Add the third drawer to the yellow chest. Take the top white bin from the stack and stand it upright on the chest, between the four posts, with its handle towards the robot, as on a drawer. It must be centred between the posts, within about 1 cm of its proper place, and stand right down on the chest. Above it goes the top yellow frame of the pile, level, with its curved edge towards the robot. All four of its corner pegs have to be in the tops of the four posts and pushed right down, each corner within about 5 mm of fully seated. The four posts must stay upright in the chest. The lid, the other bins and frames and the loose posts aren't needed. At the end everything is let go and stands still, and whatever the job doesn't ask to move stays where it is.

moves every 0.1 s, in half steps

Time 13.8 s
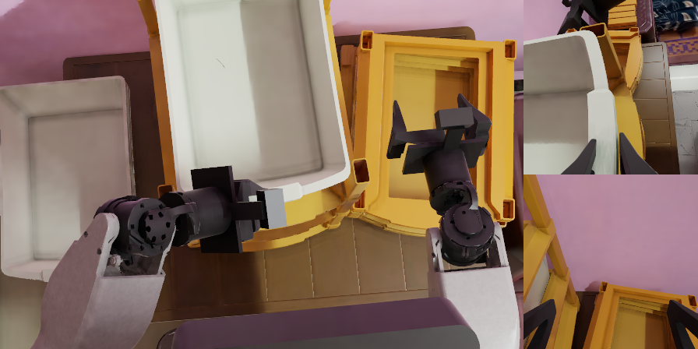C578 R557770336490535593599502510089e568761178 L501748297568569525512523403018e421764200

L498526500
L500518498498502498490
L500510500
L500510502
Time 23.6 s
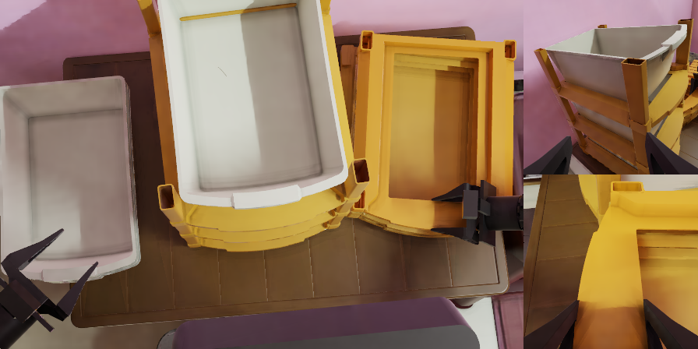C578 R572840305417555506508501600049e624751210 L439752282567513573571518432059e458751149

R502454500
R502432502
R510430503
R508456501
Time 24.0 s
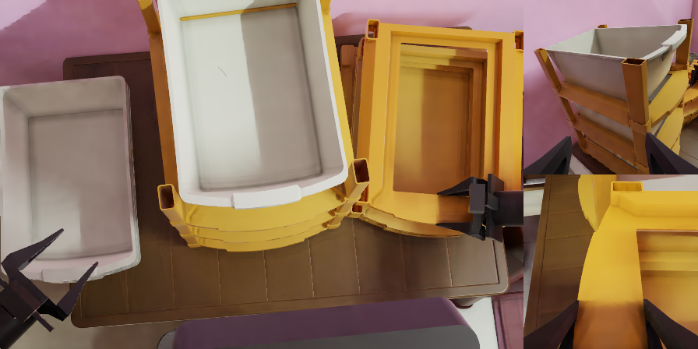C578 R573829305417555507509501600049e628748207 L439752282567513573571518432059e458751149

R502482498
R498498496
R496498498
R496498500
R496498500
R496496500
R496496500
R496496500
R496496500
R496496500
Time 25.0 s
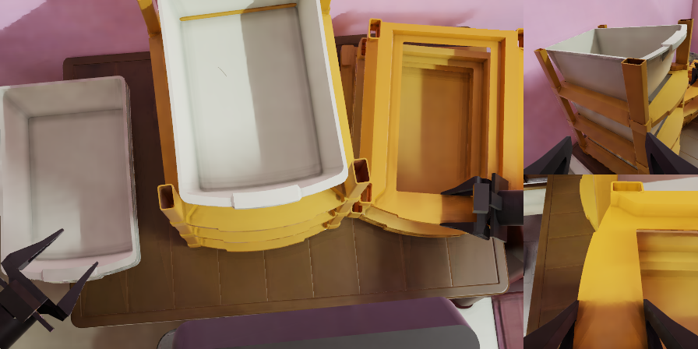C578 R573828305417556506508501600049e630746206 L439752282567513573571518432059e458751149

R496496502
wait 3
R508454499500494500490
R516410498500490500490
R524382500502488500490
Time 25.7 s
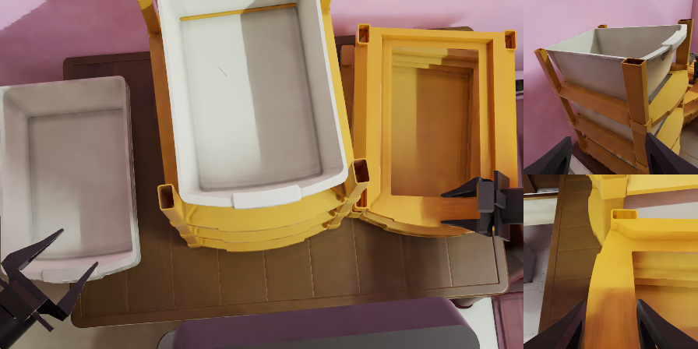C578 R573816304415553503504500600030e633742205 L439752282567513573571518432059e458751149

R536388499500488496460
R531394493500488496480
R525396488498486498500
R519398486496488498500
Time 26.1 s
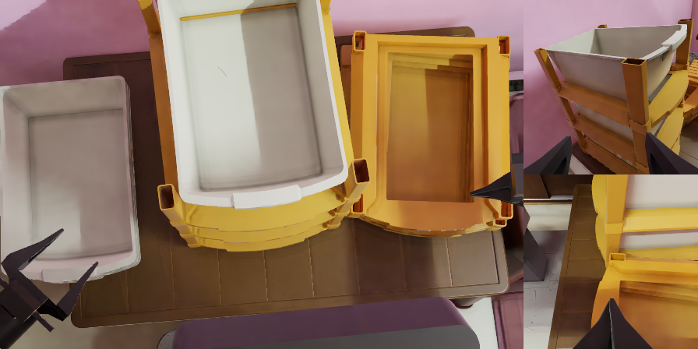C578 R578792306415553498497499600000e644732205 L439752282567513573571518432059e458751149

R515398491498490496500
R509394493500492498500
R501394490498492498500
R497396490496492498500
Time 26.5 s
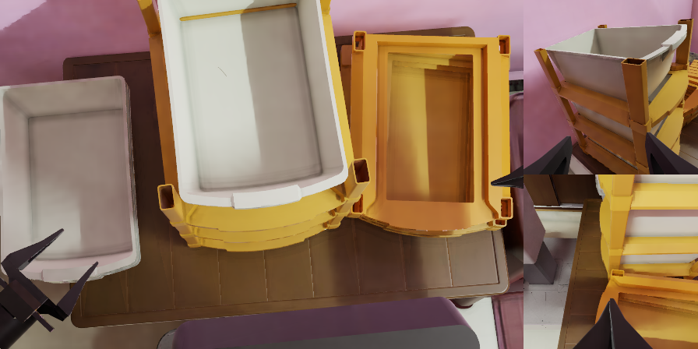C578 R579770306416553494492498600000e651722205 L439752282567513573571518432059e458751149

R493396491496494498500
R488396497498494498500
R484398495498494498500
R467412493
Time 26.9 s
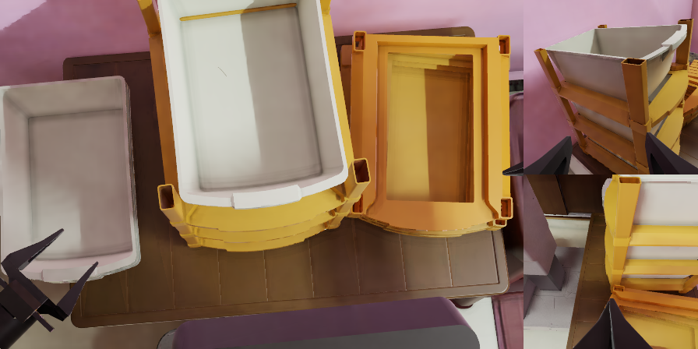C578 R577750305416553491489499599000e655717207 L439752282567513573571518432059e458751149

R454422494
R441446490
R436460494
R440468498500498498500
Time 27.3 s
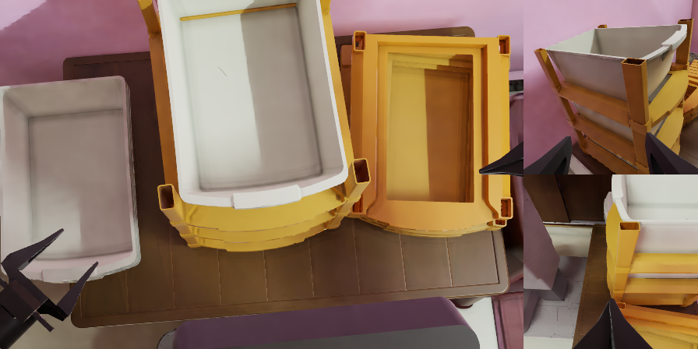C578 R564737303416553490488500599000e656715211 L439752282567513573571518432059e458751149

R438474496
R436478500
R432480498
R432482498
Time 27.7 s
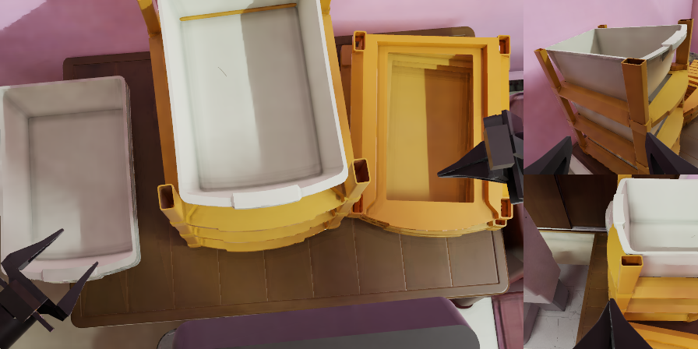C578 R550734301416553489487501599000e656716218 L439752282567513573571518432059e458751149

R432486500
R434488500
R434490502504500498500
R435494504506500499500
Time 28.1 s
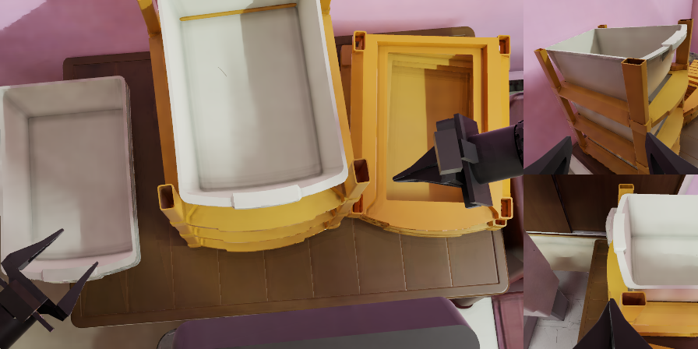C578 R537733300416554488486501599000e654719227 L439752282567513573571518432059e458751149

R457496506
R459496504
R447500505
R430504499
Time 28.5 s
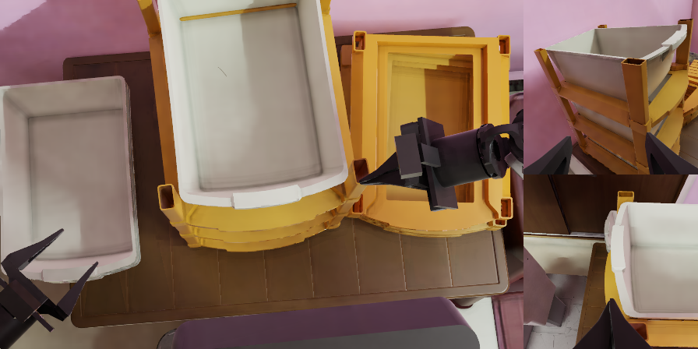C578 R526734299417554488486501599000e649726233 L439752282567513573571518432059e458751149

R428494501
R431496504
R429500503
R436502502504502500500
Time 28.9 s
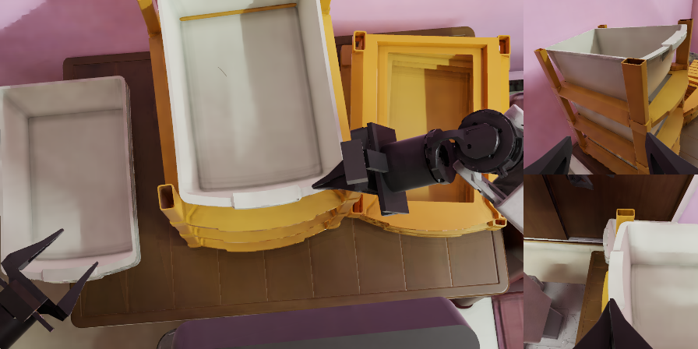C578 R514734298417554488486500599000e640735239 L439752282567513573571518432059e458751149

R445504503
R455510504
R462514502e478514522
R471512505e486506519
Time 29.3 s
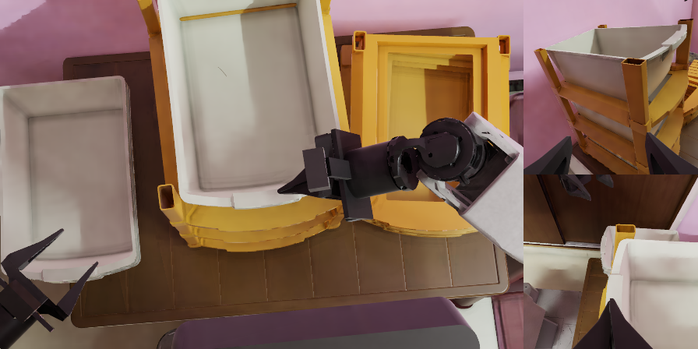C578 R504735297416553489486498599000e633741243 L439752282567513573571518432059e458751149

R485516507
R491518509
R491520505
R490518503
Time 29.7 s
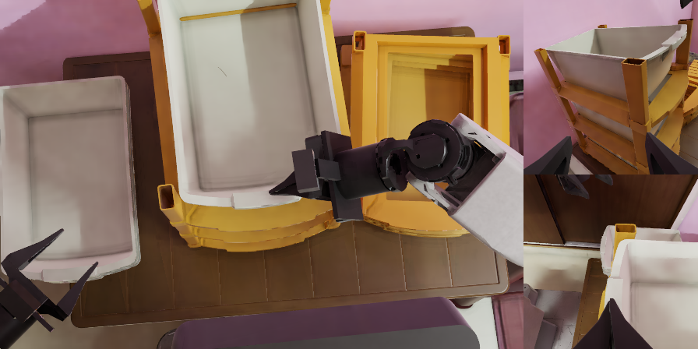C578 R501738297416554489486498599000e632742245 L439752282567513573571518432059e458751149

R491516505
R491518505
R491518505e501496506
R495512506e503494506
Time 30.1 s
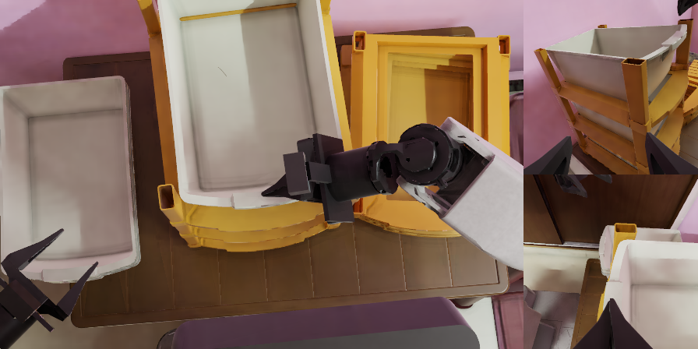C578 R499740297416554490487498599000e631743245 L439752282567513573571518432059e458751149

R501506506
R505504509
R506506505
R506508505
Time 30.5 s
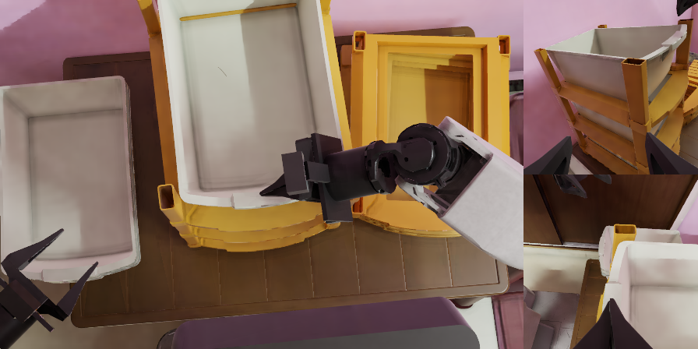C578 R498740297416553490487498599000e631743245 L439752282567513573571518432059e458751149

R504506504
R502504504
R502504502
R502504502
R502504502
R502504502
R502504502
R502504502
hold
R530500503500506500522
R560498504500512500522
R580502502500516498518
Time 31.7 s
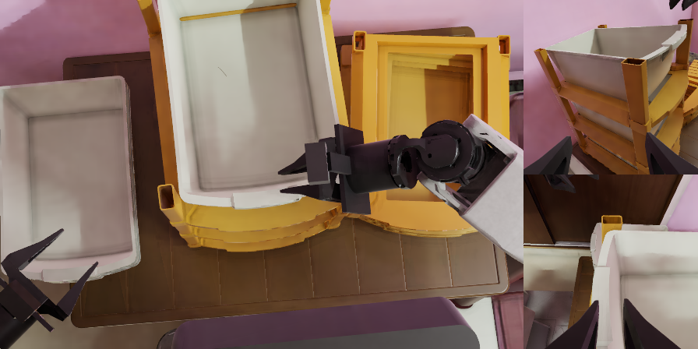C578 R506739300416553497493496600020e636739241 L439752282567513573571518432059e458751149

R549510487496508498500
R545508486496506498523
R557498495498510500523
R576496501502514500513
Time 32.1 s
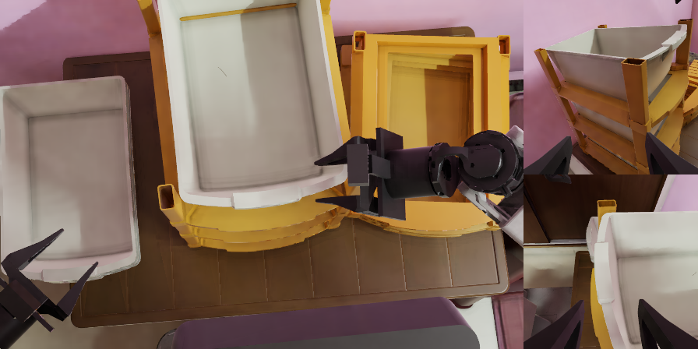C578 R517738301416554502500496600043e645731232 L439752282567513573571518432059e458751149

R551510491498508498500e544450458
R543510486496508500522e538454459
R535504491498506500522
R539502496498508500513
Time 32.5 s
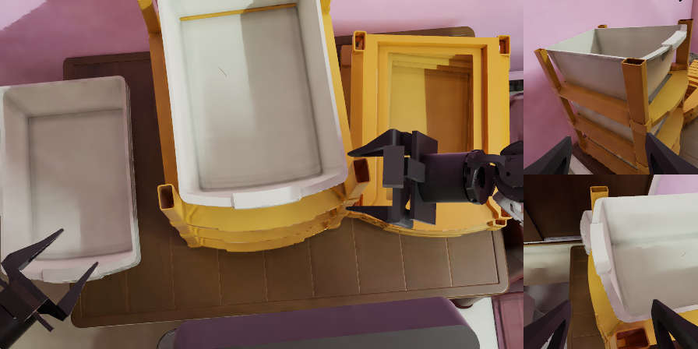C578 R525738301416554507505496600064e651723226 L439752282567513573571518432059e458751149

R535506491496506498500
R537504491498506500500
R533504491498504500500
R521506494
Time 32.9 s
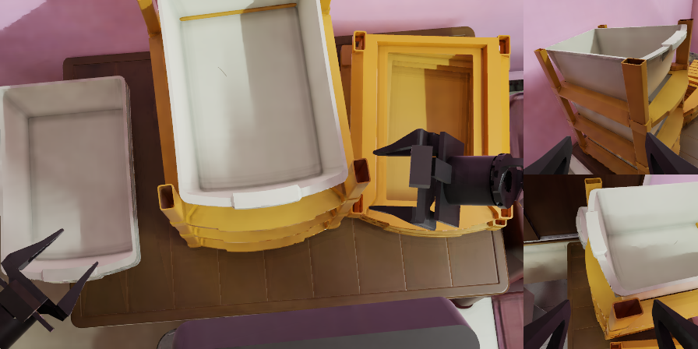C578 R533739300417554510510496599065e656717219 L439752282567513573571518432059e458751149

R523510492498504500514
R526508496498504502514
R540510498498506500508
R535514491
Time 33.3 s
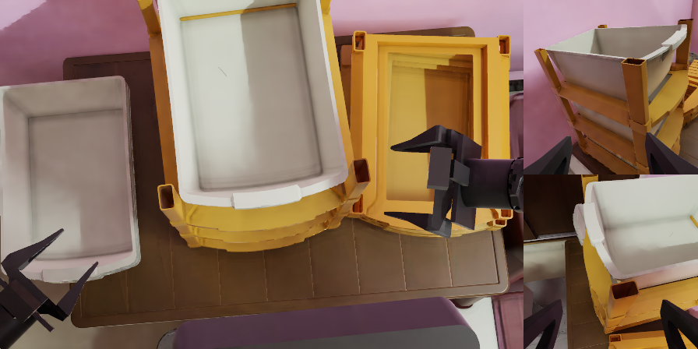C578 R539739301417554513513496599078e657713214 L439752282567513573571518432059e458751149

R547516494498506500500
R558526497498506502506
R570534499498506502506e487506428
R573546497496506500500e479518426
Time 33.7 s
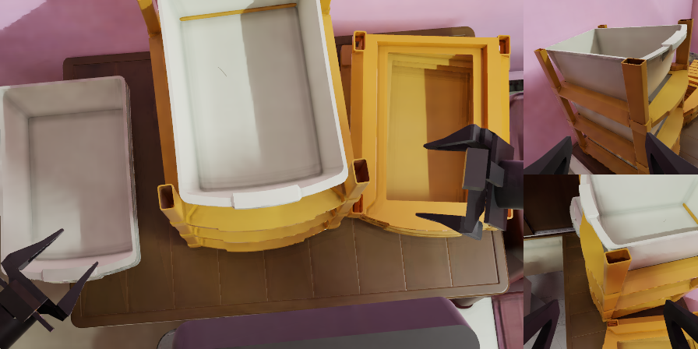C578 R550742301417554515515496599084e657712205 L439752282567513573571518432059e458751149

R566550498496506500500
R560546500
R560546504e475524462
R558554505498500500500e471534467
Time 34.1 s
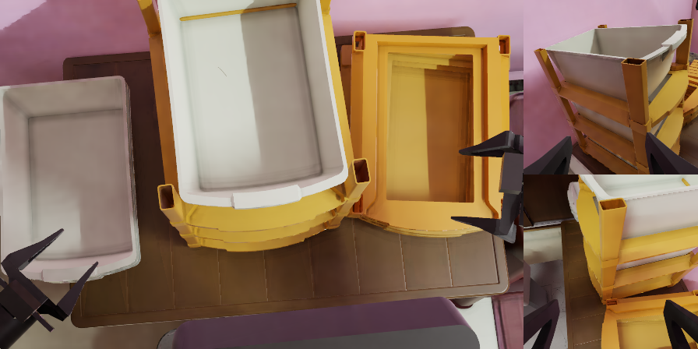C578 R562751301418555515516497599084e654714196 L439752282567513573571518432059e458751149

R550560507
R543554508
R535558509500498500500e482526496
R528566507498496500500e478534502
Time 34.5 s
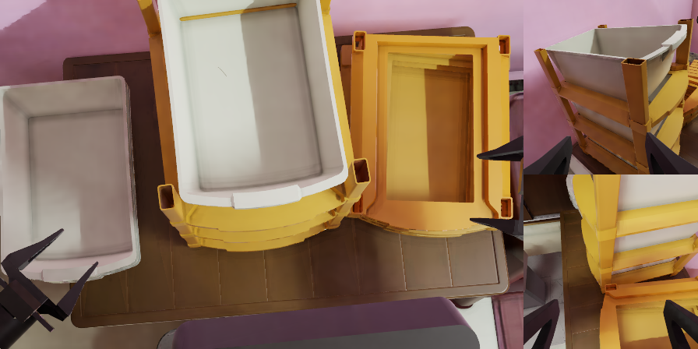C578 R570763303417555513514498599084e651719194 L439752282567513573571518432059e458751149

R521568510
R519566512500498500500
R517568510500496500500
R517570512
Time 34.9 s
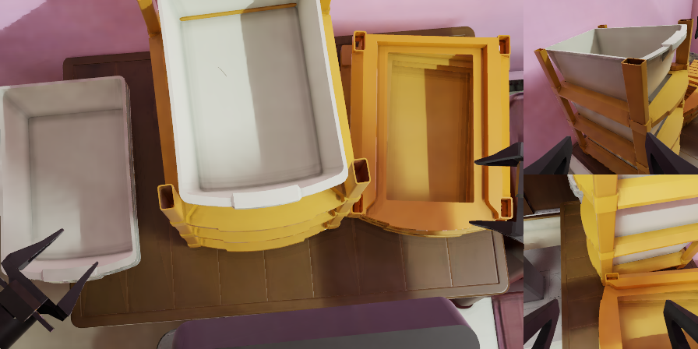C578 R574777304417554511513499599084e648724196 L439752282567513573571518432059e458751149

R513542509500498498500
R509542509500498498500
R505552509500496500500e484528517
R509574509498496500500
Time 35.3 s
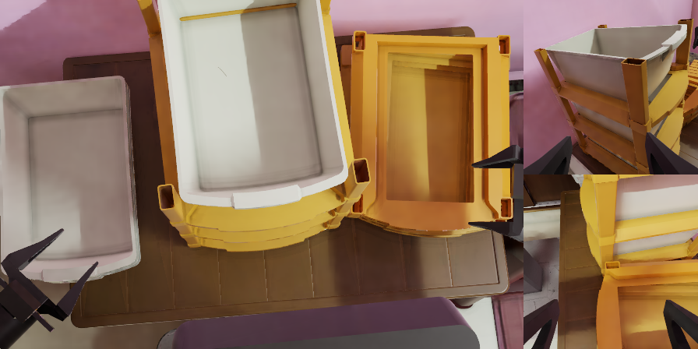C578 R576788305417555508510500599084e646727199 L439752282567513573571518432059e458751149

R509546509
R503542508500498500500
R503552506
R505574507500496500500
